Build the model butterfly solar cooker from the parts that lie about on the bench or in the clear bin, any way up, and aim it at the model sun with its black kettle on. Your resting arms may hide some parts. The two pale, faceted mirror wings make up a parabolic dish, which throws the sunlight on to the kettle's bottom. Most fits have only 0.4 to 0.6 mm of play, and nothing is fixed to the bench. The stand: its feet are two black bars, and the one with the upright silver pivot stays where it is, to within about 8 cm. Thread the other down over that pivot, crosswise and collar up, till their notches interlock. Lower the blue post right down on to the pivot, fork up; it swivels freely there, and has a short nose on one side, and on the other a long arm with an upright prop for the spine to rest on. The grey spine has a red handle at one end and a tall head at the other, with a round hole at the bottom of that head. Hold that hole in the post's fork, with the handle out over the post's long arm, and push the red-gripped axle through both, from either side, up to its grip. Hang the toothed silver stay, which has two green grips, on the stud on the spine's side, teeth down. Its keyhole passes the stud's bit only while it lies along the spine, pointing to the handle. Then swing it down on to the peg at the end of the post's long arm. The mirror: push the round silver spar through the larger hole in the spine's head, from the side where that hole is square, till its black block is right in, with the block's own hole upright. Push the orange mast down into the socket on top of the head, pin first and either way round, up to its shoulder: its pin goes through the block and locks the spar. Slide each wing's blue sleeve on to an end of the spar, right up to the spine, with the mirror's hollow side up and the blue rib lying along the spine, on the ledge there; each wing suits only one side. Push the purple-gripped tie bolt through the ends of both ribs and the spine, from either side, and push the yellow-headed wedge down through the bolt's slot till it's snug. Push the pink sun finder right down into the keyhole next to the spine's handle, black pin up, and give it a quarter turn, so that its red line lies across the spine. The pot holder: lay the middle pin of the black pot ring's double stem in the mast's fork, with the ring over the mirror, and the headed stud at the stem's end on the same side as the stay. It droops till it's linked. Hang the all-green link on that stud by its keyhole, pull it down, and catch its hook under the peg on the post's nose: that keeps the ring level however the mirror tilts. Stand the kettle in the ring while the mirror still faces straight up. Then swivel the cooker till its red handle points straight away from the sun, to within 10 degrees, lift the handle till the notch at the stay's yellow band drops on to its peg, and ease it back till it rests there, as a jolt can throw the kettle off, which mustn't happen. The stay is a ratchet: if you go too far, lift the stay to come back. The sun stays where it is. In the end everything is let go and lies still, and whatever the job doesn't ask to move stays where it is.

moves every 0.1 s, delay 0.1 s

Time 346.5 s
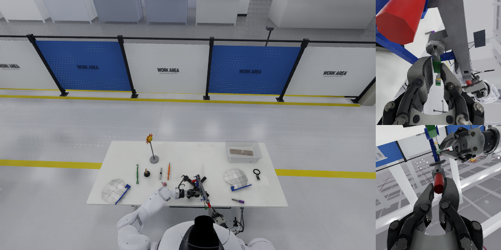C545 R539794351462523590409474468018e596756226 L526804381598514511517408464012e426760315

L498503501509500503490
L498503501509500503490
L498503501508500503490
L498503501508500503490
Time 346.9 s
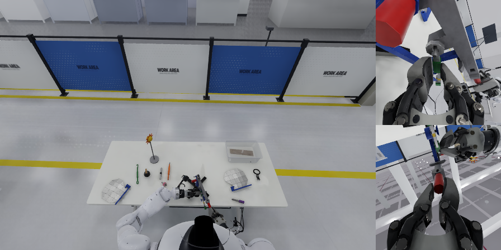C545 R539794351462523590409474468018e596756226 L526805381598517513521415452012e425760315

L498503501508500503490
L499502500505500502490
hold
hold
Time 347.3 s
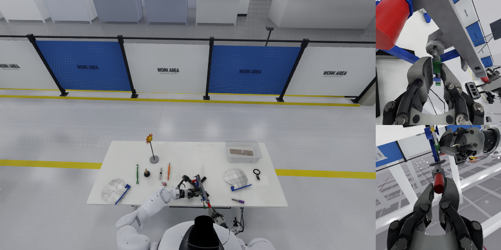C545 R539794351462523590409474468018e596756226 L526806382597518515523420445012e425759314

hold
R500500500500500500514 L499500499499500500514
R500500500500500500510 L499500500499500500512
R500499500500500500507 L499500500500500500510
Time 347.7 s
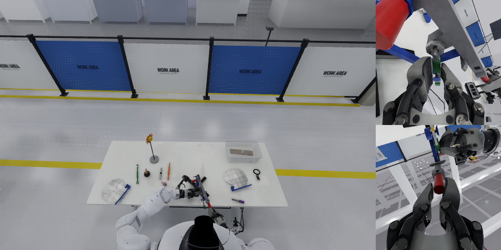C545 R539794351462523590409474468024e596756226 L526806382597518515523420445017e424759314

hold
hold
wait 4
R504498491 L490499498
R508496482 L481497496
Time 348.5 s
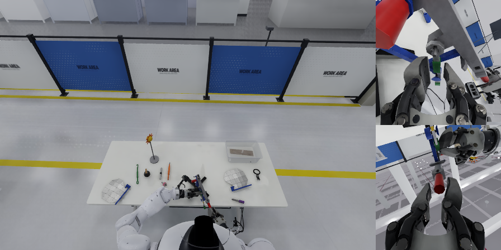C545 R539794350462523590409474468027e597755226 L525805382597518514523420445023e424759314

R510496481 L478496497
R509496483 L481495498
R507497488 L467501511497495512506
R504498492 L451508523493491524506
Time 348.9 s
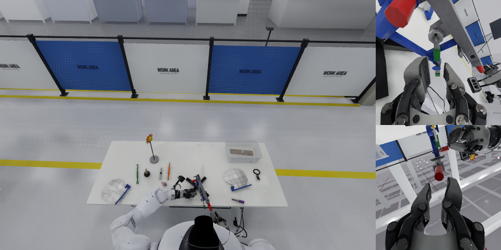C545 R542792343462523590409474468027e599749221 L517806381596522515527420446024e417757312

R502499496 L443505532493490527500
R502499499 L444504534494490526500
L444506536494490526500
L443508536494490526500e498486514
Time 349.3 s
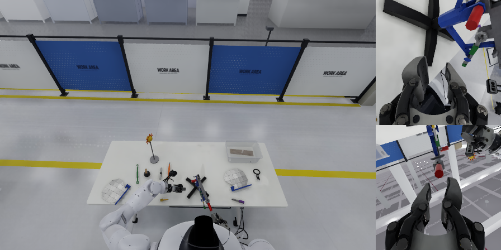C545 R543792342462523590409474468027e600747220 L494811392578559523563432462028e408748314

L442508538495489526500e504489516
L443507539495487525500
L446507538495487525500
L447508536496488525500
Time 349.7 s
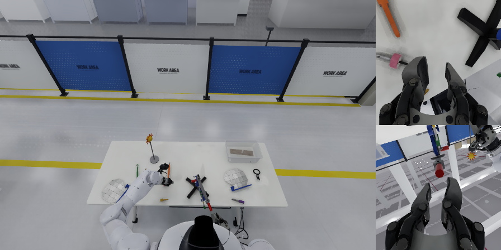C545 R543792342462523590409474468027e600747220 L470816407545585527589460479028e410743321

L452507533496488525500
L456506530496488524500
L472503522498492518500
L483501515499495512500
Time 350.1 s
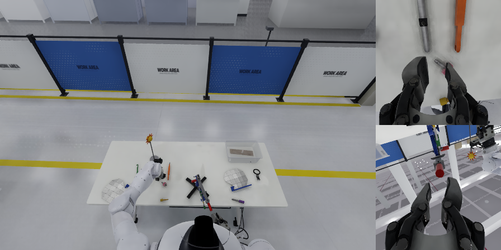C545 R543792342462523590409474468027e600747220 L450820418508596527600492497028e418738331

L494500507500498505500
L499499503
hold
hold
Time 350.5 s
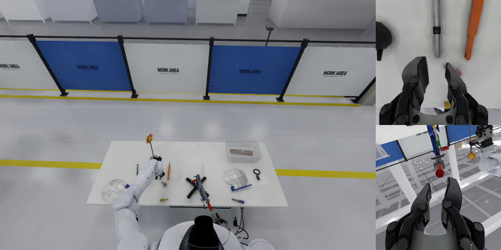C545 R543792342462523590409474468027e600747220 L447820421501596526600500500028e423737334

hold
L500510503
L500520505
L501523502
L502521502
L501516502
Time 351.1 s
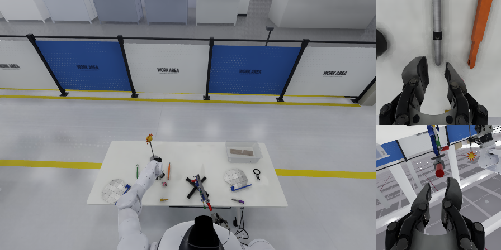C545 R543792342462523590409474468027e600747220 L447827423501596527600499500028e427739335

L501512501
L501507500
L501505500
L501503500500499500472
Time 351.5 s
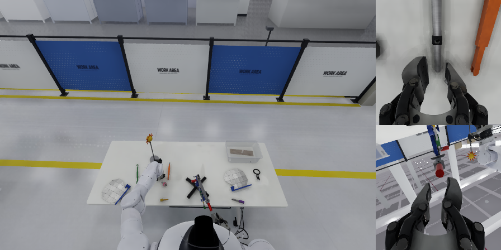C545 R543792342462523590409474468027e600747220 L447831423501596527600499500028e431740336

L501502500500499500472
L502501500500500500483
L502500500500500500490
L502500500500500500490
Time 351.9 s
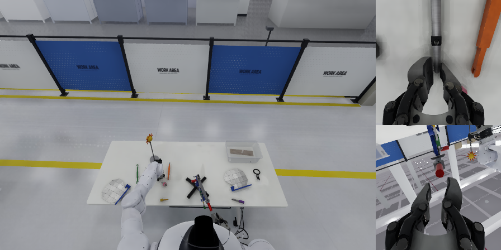C545 R543792342462523590409474468027e600747220 L447831423500596527600500501011e431740336

L502500500500500500490
L501490500
L501480500
L498476502
L498478503
L498484502
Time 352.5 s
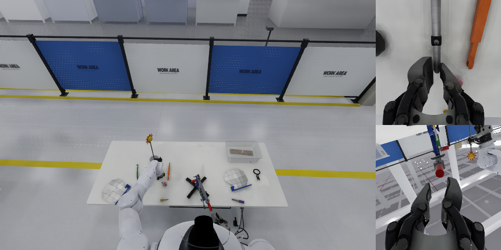C545 R543792342462523590409474468027e600747220 L447825423500597526600500501011e427738335

L499488502
L499493502
L499496502
L498498501
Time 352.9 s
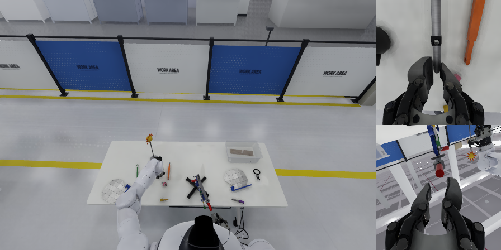C545 R543792342462523590409474468027e600747220 L447822423500596527600500500011e425737335

L498498501
L499498501
L500498501
hold
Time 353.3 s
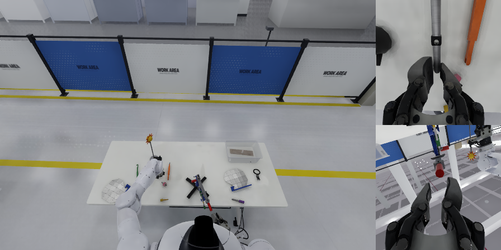C545 R543792342462523590409474468027e600747220 L447821423500596527600500501011e425737335

hold
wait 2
L507484496508509497490
L515467493516518495490
L518458487519523496490
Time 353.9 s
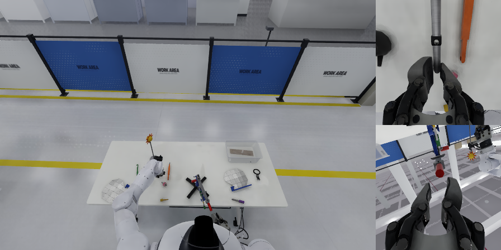C545 R543792342462523590409474468027e600747220 L450816423506594534600497492011e419736332

L520457485519524498490
L523453483518525500490
L525451482517524502490
R500483507510492497505 L529447482517524504490
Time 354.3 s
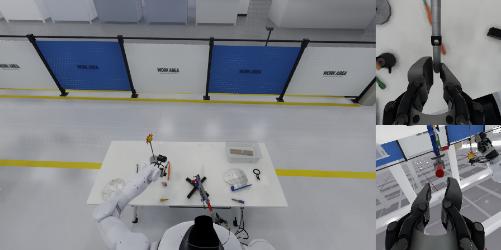C545 R543792342462523590409474468027e601747221 L459798418523582553591501458011e402732320

R500466514520485494505 L531446481516525506490
R501458522524484493500 L533445481516525507490e488489489
R499459524523483494500 L533446480516524508490e491491492
R497458527524483494500 L535448479515524508490
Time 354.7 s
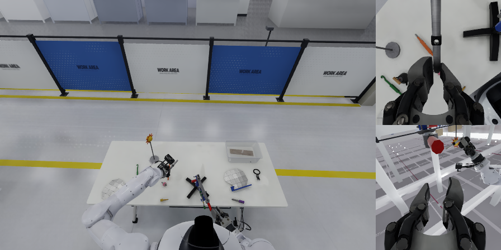C545 R542778347445504583417491445031e610749229 L471776410537571560570521432011e395726315

R496459529525483494500 L536449479515524509490
R494459531524482495500 L535450481516524508490
R493459533524482495500e508523557 L535452481516525508490
R490459534524483495500e502522563 L533457482516525506490
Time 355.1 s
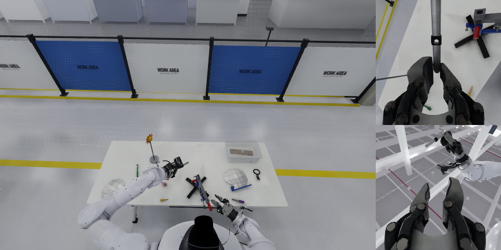C545 R539761358425483563434519427031e618756247 L486756401550564559539544419011e393722315

R489460534524483495500 L533459482516526505490
R487462532524483494500 L529467483515526503490
R486463532524484494500 L528470485515526500490e502502502
R484465530524484493500 L524477487514525498490e502506501
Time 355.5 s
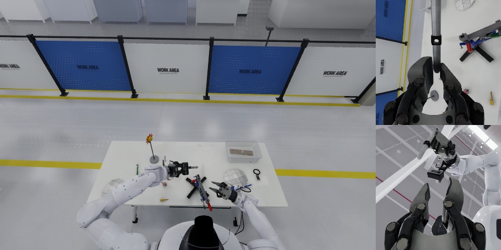C545 R535745370410473534456549425031e618762274 L499741393568554549505564423011e393719316

R482468527525485493500 L522482488513525495490
R480473520522487493500 L518489490511524494490
R478478513518489494500 L514492492509522493490
R481486505512493496500 L510496495506516494490
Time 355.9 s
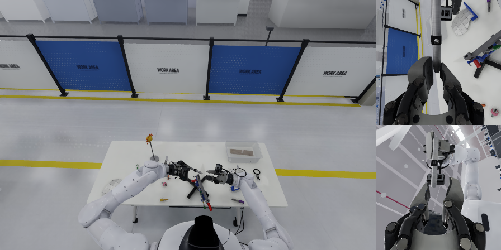C545 R528733378403476506477576439031e615758300 L508733388587540530485578439011e395721317

R484493501507497498500 L506499498503510495490
R491499499 L503502499501505498490
R496500499 L501504501
L501503500
